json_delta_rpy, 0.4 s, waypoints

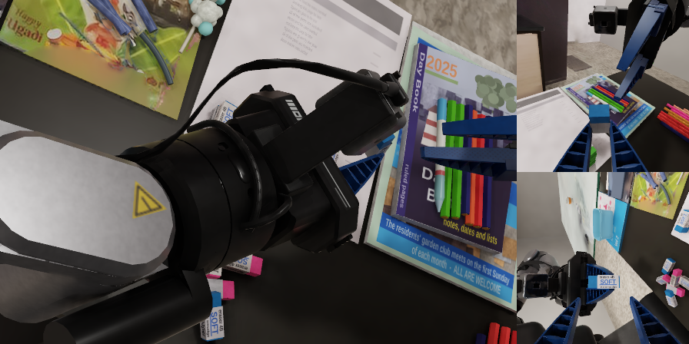R 377 -82 236, -27 88 -39, 11 -37 -92, 52. L 353 -25 205, 67 -72 -18, -69 -69 20, 16. Camera 34 275 708, 43 -36 -83, 25 -83 49

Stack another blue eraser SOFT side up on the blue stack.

{"right": {"position": {"x": -10.7, "y": 40.2, "z": -15.3}, "rotation": {"roll": 2.0, "pitch": 3.3, "yaw": -1.1}}, "left": {"position": {"x": 1.2, "y": -0.7, "z": 1.8}, "rotation": {"roll": -0.2, "pitch": -0.1, "yaw": 0.0}, "grip": 0.11}}
